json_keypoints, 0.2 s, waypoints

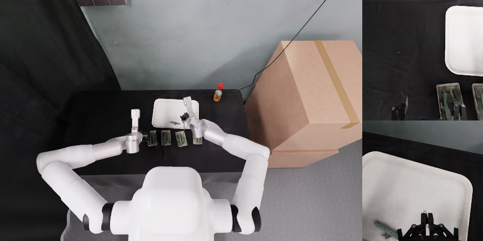R 598 -64 65, 70 20 -68, 29 -96 2, 4. L 461 206 93, 58 5 -81, 8 -100 0, 70. Camera -4 -22 1184, 45 -1 -90, 1 -100 1
{"right": {"points": [513.3, -88.1, 147.3, 594.2, -52.6, 65.2, 601.2, -75.8, 65.6]}, "left": {"points": [390.6, 200.2, 190.1, 464.1, 161.5, 92.7, 457.0, 250.7, 92.9]}}

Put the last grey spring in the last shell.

{"right": {"points": [477.9, -95.8, 145.6, 561.9, -67.4, 64.1, 566.2, -87.0, 64.2]}, "left": {"points": [390.7, 200.3, 190.2, 464.2, 161.2, 92.7, 457.0, 251.2, 92.9]}}
